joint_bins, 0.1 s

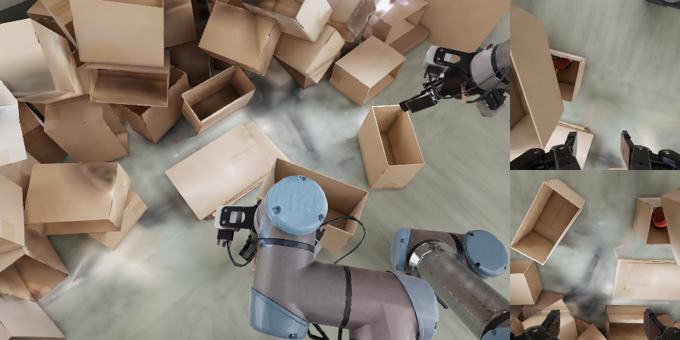R joints 46 -127 111 -95 -69 -41, 376 -330 520, 50 2 -87, -2 100 0, 87. L joints 43 -117 110 -92 -80 -61, 360 159 447, 23 2 -97, -26 97 -4, 50. Camera 207 290 1127, 36 -29 -89, -62 -78 0

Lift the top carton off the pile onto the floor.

128 128 128 128 128 128 254 125 137 126 124 121 118 133
